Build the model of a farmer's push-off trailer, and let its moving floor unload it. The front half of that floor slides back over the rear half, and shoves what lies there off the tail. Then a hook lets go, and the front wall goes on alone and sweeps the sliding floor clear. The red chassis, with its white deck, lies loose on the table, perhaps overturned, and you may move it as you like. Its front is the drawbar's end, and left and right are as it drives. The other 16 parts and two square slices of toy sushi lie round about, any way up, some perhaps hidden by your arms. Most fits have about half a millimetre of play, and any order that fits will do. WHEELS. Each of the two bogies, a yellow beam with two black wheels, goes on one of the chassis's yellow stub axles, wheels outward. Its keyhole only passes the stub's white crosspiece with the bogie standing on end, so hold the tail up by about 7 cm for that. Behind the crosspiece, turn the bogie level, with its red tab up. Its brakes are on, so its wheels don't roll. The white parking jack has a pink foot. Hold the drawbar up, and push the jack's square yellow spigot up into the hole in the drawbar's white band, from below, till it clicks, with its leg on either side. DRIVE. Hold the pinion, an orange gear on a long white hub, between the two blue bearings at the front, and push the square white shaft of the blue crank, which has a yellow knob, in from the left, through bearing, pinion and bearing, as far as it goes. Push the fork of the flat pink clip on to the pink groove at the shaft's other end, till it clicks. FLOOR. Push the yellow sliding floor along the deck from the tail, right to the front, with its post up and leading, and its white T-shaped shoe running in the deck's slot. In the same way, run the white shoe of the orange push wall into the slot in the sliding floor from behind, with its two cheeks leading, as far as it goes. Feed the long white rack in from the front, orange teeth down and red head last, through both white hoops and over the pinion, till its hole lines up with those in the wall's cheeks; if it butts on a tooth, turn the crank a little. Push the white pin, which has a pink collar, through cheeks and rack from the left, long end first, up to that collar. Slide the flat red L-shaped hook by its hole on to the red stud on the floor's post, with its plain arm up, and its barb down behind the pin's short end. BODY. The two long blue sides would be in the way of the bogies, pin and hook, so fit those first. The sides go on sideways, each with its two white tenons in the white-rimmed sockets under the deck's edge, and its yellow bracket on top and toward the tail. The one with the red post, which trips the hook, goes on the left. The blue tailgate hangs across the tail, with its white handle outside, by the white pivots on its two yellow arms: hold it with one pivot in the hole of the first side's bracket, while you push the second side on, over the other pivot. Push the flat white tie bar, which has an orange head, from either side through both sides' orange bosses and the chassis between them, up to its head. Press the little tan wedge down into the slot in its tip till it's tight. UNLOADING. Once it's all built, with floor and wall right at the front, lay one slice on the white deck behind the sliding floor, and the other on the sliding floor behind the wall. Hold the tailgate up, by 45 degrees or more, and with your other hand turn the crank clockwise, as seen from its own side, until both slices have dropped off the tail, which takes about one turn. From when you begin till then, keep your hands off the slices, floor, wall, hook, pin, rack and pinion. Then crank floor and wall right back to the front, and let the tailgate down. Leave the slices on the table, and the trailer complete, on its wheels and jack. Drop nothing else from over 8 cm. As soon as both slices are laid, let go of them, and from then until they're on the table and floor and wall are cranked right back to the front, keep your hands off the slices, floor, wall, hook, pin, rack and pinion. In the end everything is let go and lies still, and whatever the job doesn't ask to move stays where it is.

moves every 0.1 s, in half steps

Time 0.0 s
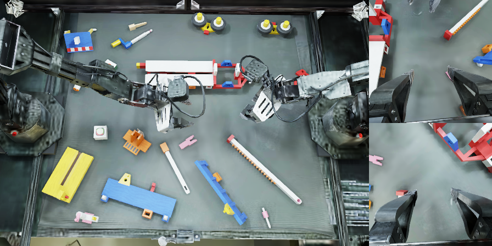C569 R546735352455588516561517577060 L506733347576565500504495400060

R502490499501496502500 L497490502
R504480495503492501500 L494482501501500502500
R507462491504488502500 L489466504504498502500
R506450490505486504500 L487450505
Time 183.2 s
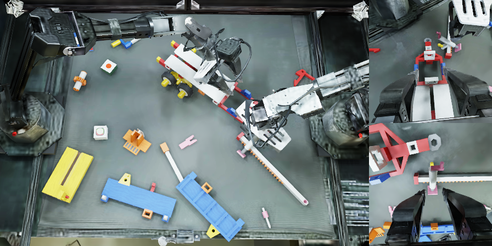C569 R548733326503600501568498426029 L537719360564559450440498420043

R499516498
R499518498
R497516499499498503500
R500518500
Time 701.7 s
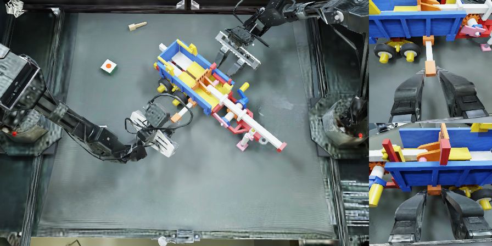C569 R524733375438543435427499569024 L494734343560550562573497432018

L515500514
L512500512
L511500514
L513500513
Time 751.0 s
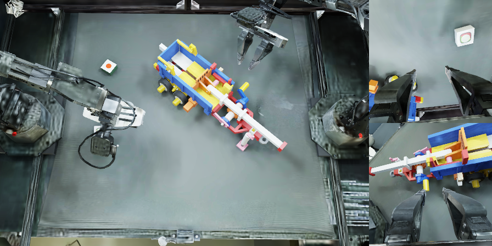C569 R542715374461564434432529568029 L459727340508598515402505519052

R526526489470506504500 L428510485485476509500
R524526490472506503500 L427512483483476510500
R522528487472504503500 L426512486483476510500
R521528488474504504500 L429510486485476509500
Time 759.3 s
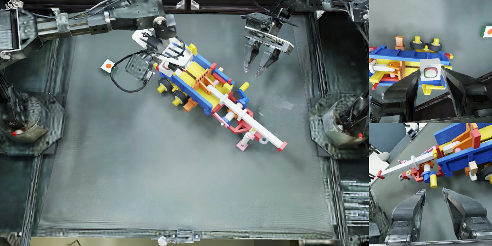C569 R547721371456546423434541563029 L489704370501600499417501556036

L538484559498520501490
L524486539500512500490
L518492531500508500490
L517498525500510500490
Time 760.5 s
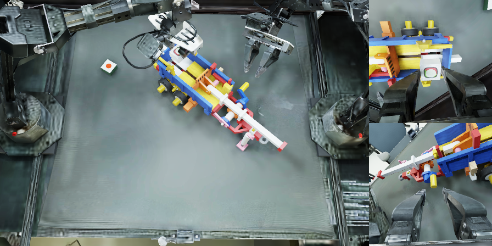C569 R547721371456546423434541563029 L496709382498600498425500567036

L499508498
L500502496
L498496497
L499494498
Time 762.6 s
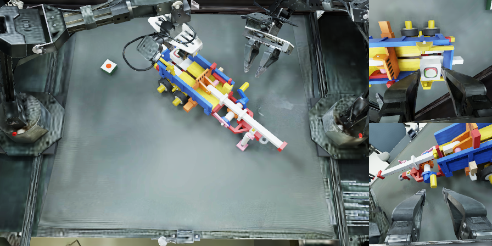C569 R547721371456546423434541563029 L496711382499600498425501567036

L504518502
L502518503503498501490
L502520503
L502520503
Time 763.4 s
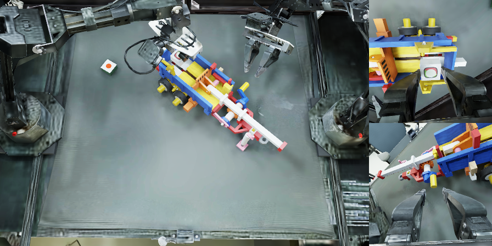C569 R547721371456546423434541563029 L496715383501600499425501566036

L501526502
L501530502
L501530502
L500530500
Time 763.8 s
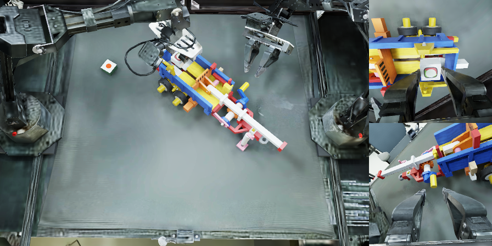C569 R547721371456546423434541563029 L496716383501600499425501566036

L501534502
L499532503
L500532500
L498534501
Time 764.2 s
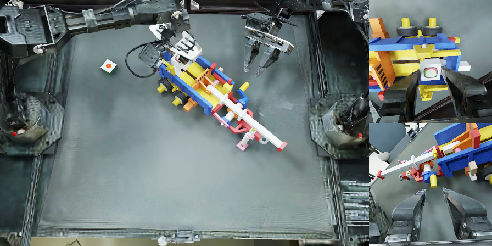C569 R547721371456546423434541563029 L496719383501600499425501566036

L498532501
L501532502
L501532502
L501530502
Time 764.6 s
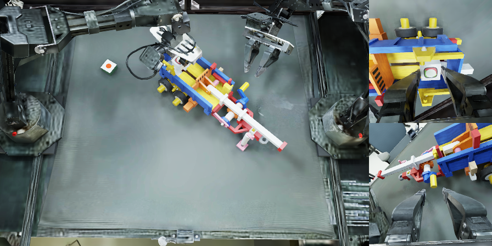C569 R547721371456546423434541563029 L496721383501600499425501566036

L498528501
L498526501
L498528501
L498528501
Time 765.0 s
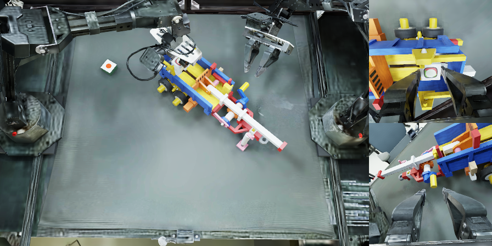C569 R547721371456546423434541563029 L496723383501600499425501566036

L500526500
L499524498
L500520500
L498520501
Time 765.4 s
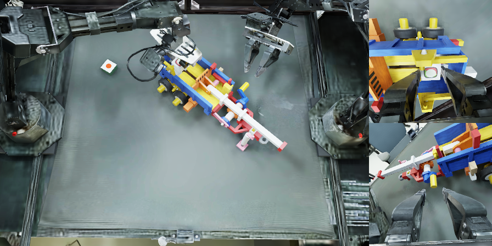C569 R547721371456546423434541563029 L496724383501600499425501566036

L498520501
L498520501
L499514498
L498508501
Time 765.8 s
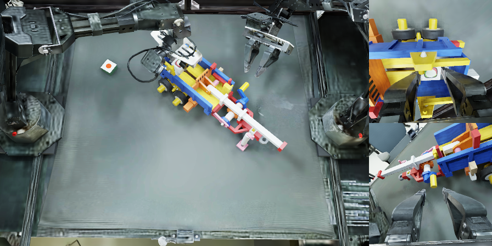C569 R547721371456546423434541563029 L496726383500600499425500566036

hold
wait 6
L500500500500498500514
L499500498500500500506
hold
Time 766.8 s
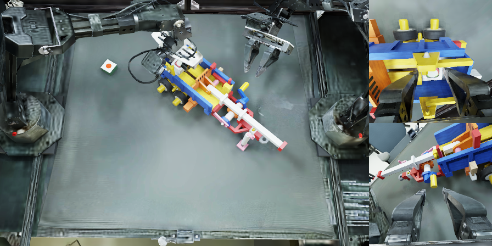C569 R547721371456546423434541563029 L497726382500600499425500566043

L496502505
hold
hold
hold
L498502504
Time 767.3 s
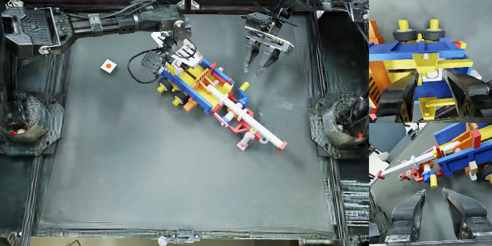C569 R547721371456546423434541563029 L496726382499600499425500566041

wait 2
L500498504
hold
L500498504
hold
L499498503
L501498502
hold
L501488502
L499478503
L501460502
L502446503
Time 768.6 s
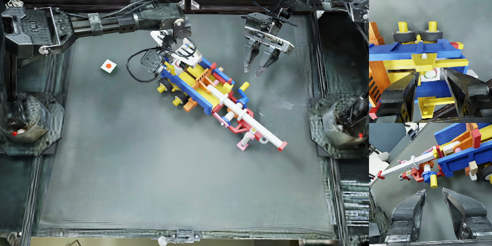C569 R547721371456546423434541563029 L495724382497600498425499566041

L505428501
L505414501
L491406501500486493512
L478406494498474492512
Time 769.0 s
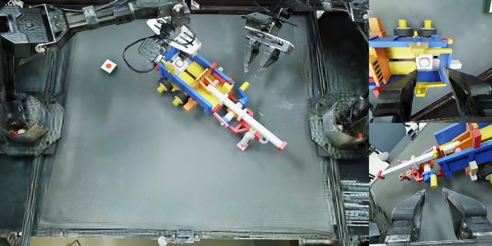C569 R547721371456546423434541563029 L493714384496600498421498561049

L466418494495464491506
L460432496493462492500
L456450496493460492500
L454464493492458495500
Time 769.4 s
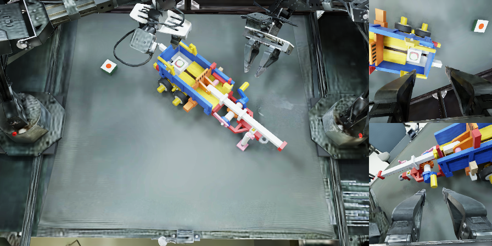C569 R547721371456546423434541563029 L485704387500600495407502538052

L453472491491458496500
L452478489491460496500
L451484492490460494500
L452490494491460493500
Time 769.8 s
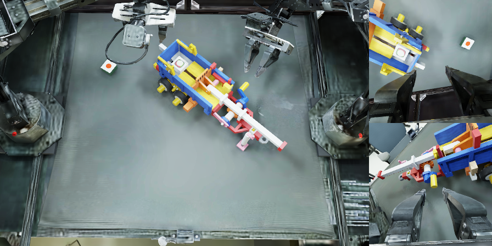C569 R547721371456546423434541563029 L476702387501600491401503514052

L455494494492458495500
L455500494492458495500
L455506492491458496500
L455512494490458494500
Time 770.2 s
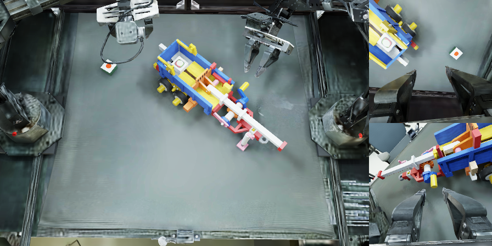C569 R547721371456546423434541563029 L465703389506599487402503482052

L456518496490458494500
L456524496491458496500
L456530496492458495500
L456534496492458495500
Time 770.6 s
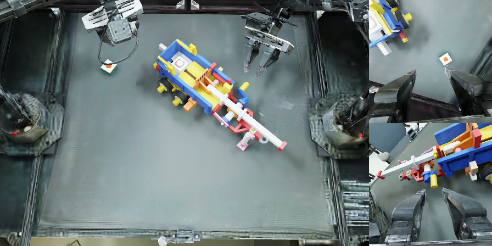C569 R547721371456546423434541563029 L456707391510598485410503455052

L457540498492458495500
L457544498491458496500
L458550500491458496500
L457556498491458496500
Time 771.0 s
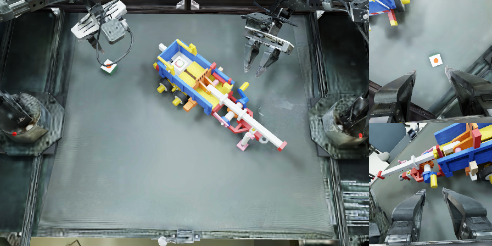C569 R547721371456546423434541563029 L446716392515598485426501433052

L460560499492458495500
L466560497492462495500
L477548497493472497500
L489542493493482497500
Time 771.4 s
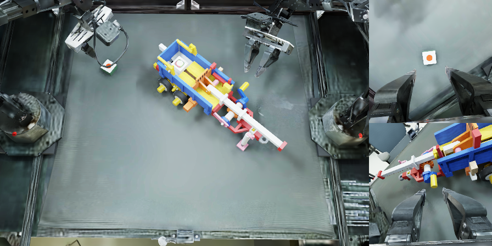C569 R547721371456546423434541563029 L439725393520597485442499418052

L496540493496488498500
L500540493496490498500
L502536492496492498500
L504526491496496500500
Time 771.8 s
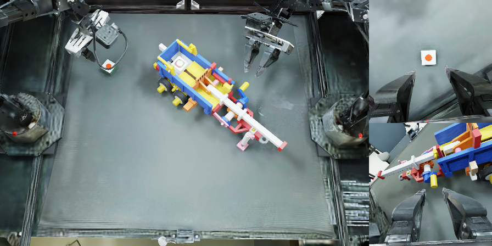C569 R547721371456546423434541563029 L437730393522597486448500415052

L508522490
L508524490
L510524489
L512524488
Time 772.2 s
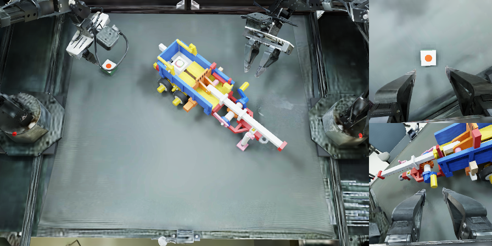C569 R547721371456546423434541563029 L437733393521597486449499414052

L512526488
L513522487
L512516488
L512510488
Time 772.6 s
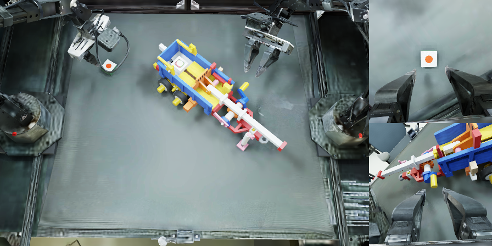C569 R547721371456546423434541563029 L437735394521597486450499414052

L512508488
L512508486
L512508488
L508506490
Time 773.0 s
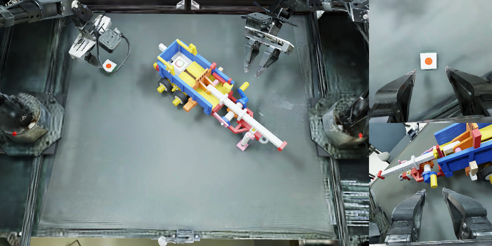C569 R547721371456546423434541563029 L438735393521597485449498414052

L505504492
L502500496
hold
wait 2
L503506501
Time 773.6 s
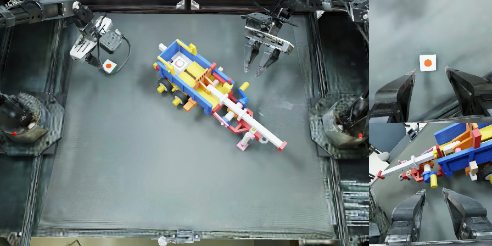C569 R547721371456546423434541563029 L438736392521596485448498414052

L504512502
L502512503
L502512503
L504514502
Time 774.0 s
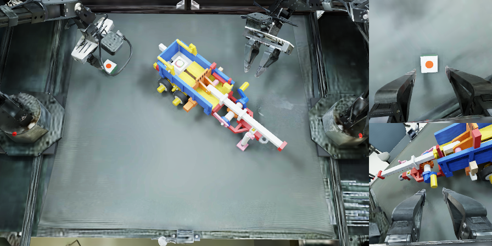C569 R547721371456546423434541563029 L439738393521596485448498414052

L504514502
L503514501
L502514499
L502512499
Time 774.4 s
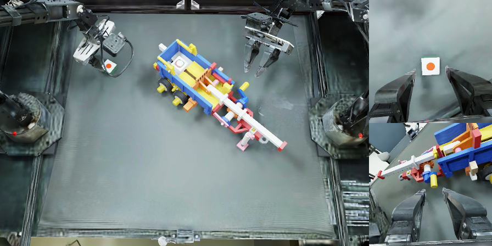C569 R547721371456546423434541563029 L440740393521596485448498414052

L503514498
L503516498
L503512498
L503512498
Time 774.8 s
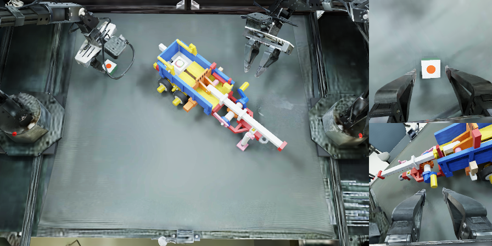C569 R547721371456546423434541563029 L440743392521596485448498414052

L503514498
L502514499
L502508499
hold
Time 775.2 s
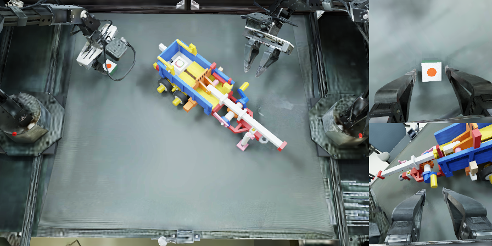C569 R547721371456546423434541563029 L441745392521596485448498414052

hold
hold
hold
L497500499501500497460
L500500500501500497460
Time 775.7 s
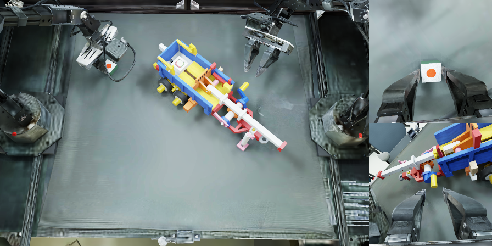C569 R547721371456546423434541563029 L441745392522596484448498415037

L499498503502498499461
L500498500500500500465
L498498501500500500465
L498498501500500500465
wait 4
L499488503
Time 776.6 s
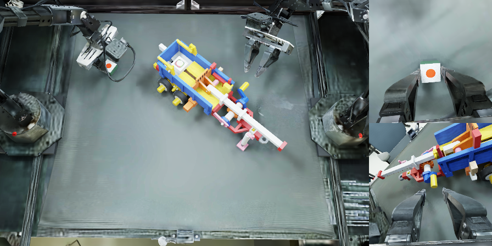C569 R547721371456546423434541563029 L441745392522596484448498415035

L501476502
L502462503
L504450507
L514438508
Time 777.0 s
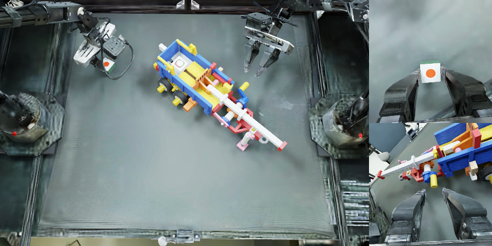C569 R547721371456546423434541563029 L440739391521596483448497415035

L524432505
L539424500503502498490
L551420493503506498490
L568414485502508496490
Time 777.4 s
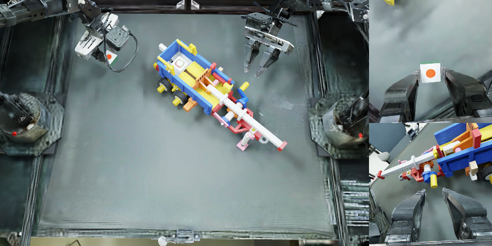C569 R547721371456546423434541563029 L445728390521596483447497415035

L577410484502508496490
L589406482503508498490
L596404478503508498490
L607412473502510499490
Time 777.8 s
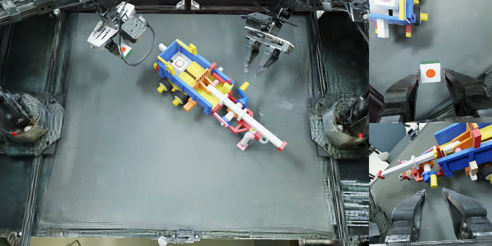C569 R547721371456546423434541563029 L459712386520597483444497417035

L614420469501510497490
L606438471501510497490
L597454475501508497490
L590462479501508497490
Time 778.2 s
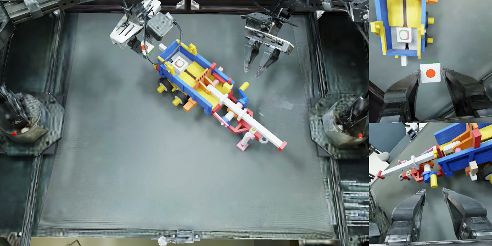C569 R547721371456546423434541563029 L476703381519597482440497420035

L565474484502506496490
L564484483502506496490
L575488481501504497490
L588490476501506497490
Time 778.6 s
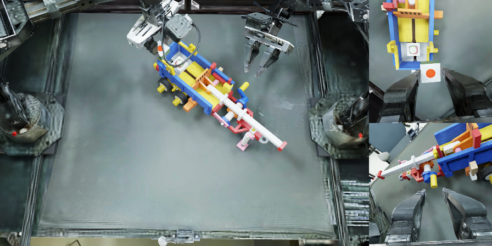C569 R547721371456546423434541563029 L486701379518597482438497422035

L567490479501506497490
L565498480502506496490
L569504480501506497490
L570506481501504497490
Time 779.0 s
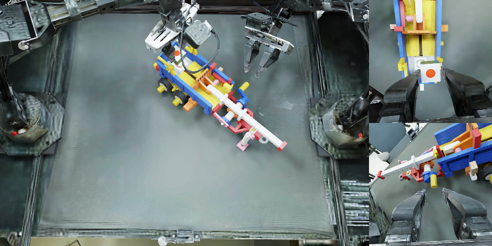C569 R547721371456546423434541563029 L497703376517597481435497424035

L560510480502504496490
L551512484502504496490
L543510486501504495490
L538506489
